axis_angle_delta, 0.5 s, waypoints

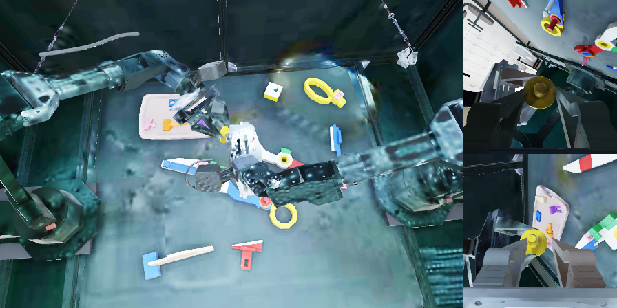R 109 9 182, 74 35 -58, -60 -6 -80, 32. L 134 25 182, -69 -63 -35, 70 -49 -51, 38. Camera -168 27 795, 37 -3 -93, -9 -100 -1

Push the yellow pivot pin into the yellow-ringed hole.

right position: 0.2 0.0 0.0; rotation: 0.62 0.48 -0.62 0.7; gripper: 2.9
left position: 0.1 -0.1 0.1; rotation: -0.85 -0.53 -0.03 0.3; gripper: 2.7
